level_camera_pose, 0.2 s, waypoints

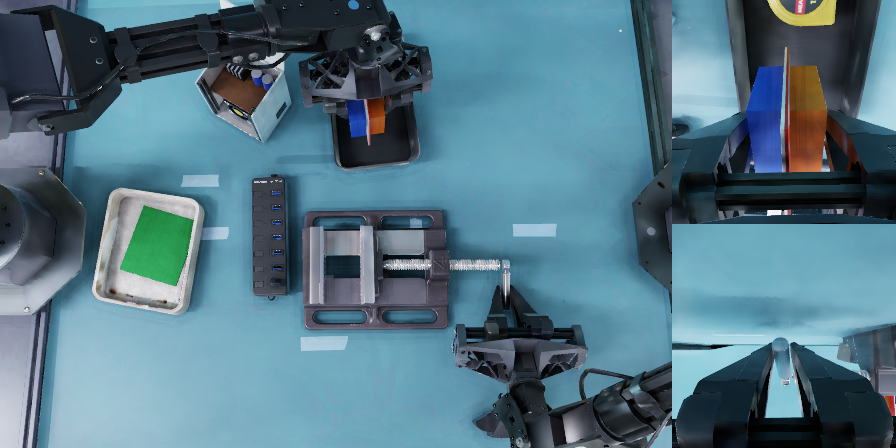R 199 782 71, 2 56 83, -100 1 1, 10. L 16 715 314, 1 100 -1, 99 -1 10, 44. Camera 806, -3 98 22, 100 3 0
R550695268502556583400501501010 L504679329501600499599499510044

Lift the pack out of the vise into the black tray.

R550695268502556583400501501000 L503682328499600499599501511002
